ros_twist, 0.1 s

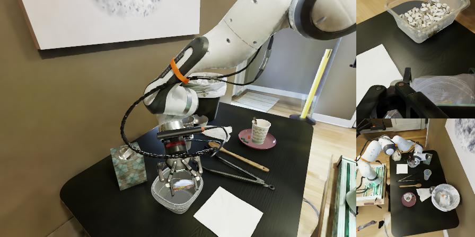R 439 316 123, -66 45 -60, 57 82 -1, 72. Camera 208 586 566, 60 -65 -47, -75 -67 -3

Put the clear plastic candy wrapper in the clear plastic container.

twist: {linear: {x: 0.002, y: 0.004, z: 0.001}, angular: {x: -0.03, y: -0.03, z: -0.02}}
gripper: {position: 0.088}
